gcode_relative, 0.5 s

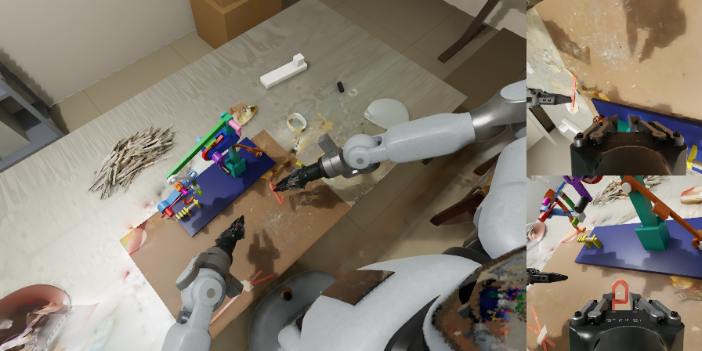R 415 -108 124, 36 68 -64, 52 -72 -47, 25. L 389 49 121, 50 -60 -63, 17 78 -61, 17. Camera 138 129 960, 36 -24 -90, -55 -83 0

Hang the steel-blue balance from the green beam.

T1 G91 G1 X-25.5 Y61.5 Z-7.7 A9.7 B-1.9 C-0.7 S0.0
T2 G91 G1 X-19.9 Y-18.3 Z-2.6 A5.7 B5.2 C-9.6 S17.4
